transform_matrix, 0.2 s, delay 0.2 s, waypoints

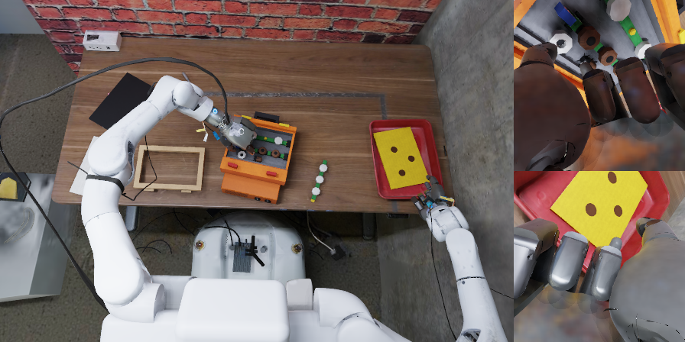R 403 -604 143, 93 4 -35, 34 20 92, 26, tips -19 -138 247, -16 -171 247, -3 -137 150, 18 -140 143, 34 -152 127. L 504 27 125, 10 -3 -99, -6 -100 2, 33, tips -47 145 238, -45 185 237, -19 146 142, 0 150 132, 19 159 122. Camera 29 -29 1306, 32 0 -95, 3 -100 1
right matrix: -0.106 0.341 0.934 0.403 0.980 0.196 0.040 -0.604 -0.170 0.920 -0.355 0.143; gripper: 0.026; thumb: -0.019 -0.138 0.247; index: -0.016 -0.171 0.247; middle: -0.003 -0.137 0.150; ring: 0.018 -0.140 0.143; little: 0.034 -0.152 0.127
left matrix: 0.993 -0.057 0.102 0.504 -0.054 -0.998 -0.026 0.027 0.103 0.020 -0.994 0.125; gripper: 0.033; thumb: -0.047 0.145 0.238; index: -0.045 0.185 0.237; middle: -0.019 0.146 0.142; ring: 0.000 0.150 0.132; little: 0.019 0.159 0.122

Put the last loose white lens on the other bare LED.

right matrix: -0.105 0.340 0.935 0.408 0.979 0.201 0.037 -0.593 -0.175 0.919 -0.354 0.143; gripper: 0.040; thumb: -0.020 -0.135 0.248; index: -0.018 -0.175 0.248
left matrix: 0.993 -0.056 0.105 0.504 -0.054 -0.998 -0.025 0.027 0.106 0.020 -0.994 0.121; gripper: 0.036; thumb: -0.046 0.145 0.238; index: -0.045 0.184 0.237
